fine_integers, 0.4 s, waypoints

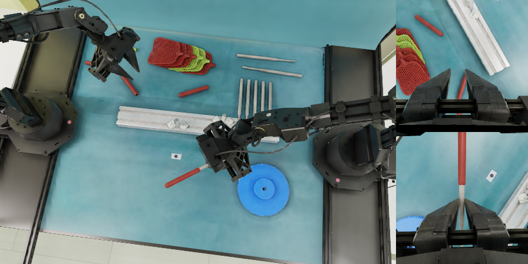R -86 -56 113, -30 45 -84, 82 58 2, 8. L 134 186 150, -20 -50 -84, -87 49 -9, 20. Camera -239 -27 897, 29 2 -96, 11 -99 1
-8585,-5617,11344,-11969,-23252,-3780,831,13435,18566,15042,13034,-23136,4948,2007

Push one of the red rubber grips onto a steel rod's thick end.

-10673,-4023,10217,-8825,-24218,-2874,0,17740,23853,10816,10791,-23961,4231,1909
